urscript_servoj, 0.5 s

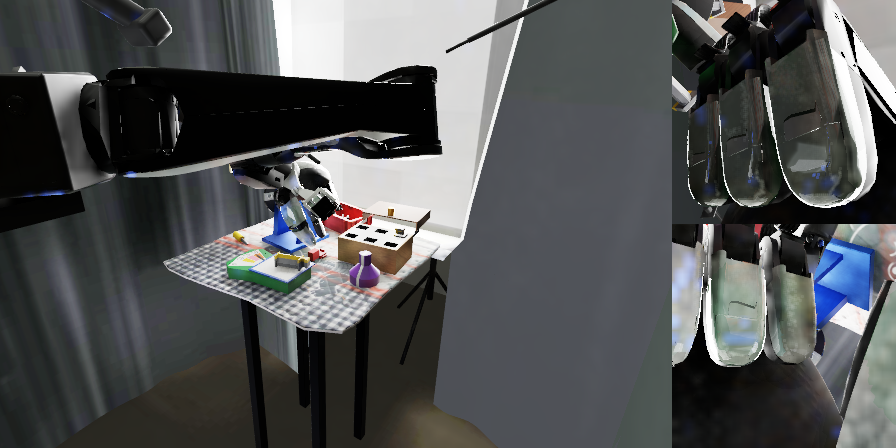R joints -14 -71 30 -76 -75 1, 359 -107 105, -7 28 -96, -98 -20 1, 30, tips 52 101 66, 58 49 73, 21 78 1, 33 77 -15, 45 76 -30. L joints 5 -63 88 -32 28 65, 512 155 150, -26 -79 -55, 96 -17 -21, 12, tips 28 -99 67, 31 -62 74, 12 -85 1, 27 -83 -11, 43 -81 -24. Camera -200 -564 416, 75 55 -37, 59 -81 0
servoj([-0.2440, -1.2438, 0.5303, -1.3196, -1.3060, 0.0169]) # right
rq_move(176) # right
set_thumb([0.052, 0.101, 0.066]) # right
set_index([0.058, 0.049, 0.073]) # right
set_middle([0.021, 0.078, 0.001]) # right
set_ring([0.033, 0.077, -0.015]) # right
set_little([0.045, 0.076, -0.030]) # right
servoj([0.0819, -1.1026, 1.5277, -0.5525, 0.4926, 1.1345]) # left
rq_move(223) # left
set_thumb([0.028, -0.099, 0.067]) # left
set_index([0.031, -0.062, 0.074]) # left
set_middle([0.012, -0.085, 0.001]) # left
set_ring([0.027, -0.083, -0.011]) # left
set_little([0.043, -0.081, -0.024]) # left

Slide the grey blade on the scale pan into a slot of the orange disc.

servoj([-0.4303, -1.5731, 0.6239, -1.5054, -1.4807, 0.0239]) # right
rq_move(161) # right
set_thumb([0.052, 0.100, 0.066]) # right
set_index([0.058, 0.050, 0.072]) # right
servoj([0.1179, -1.2334, 1.7248, -0.6969, 0.5113, 1.2928]) # left
rq_move(255) # left
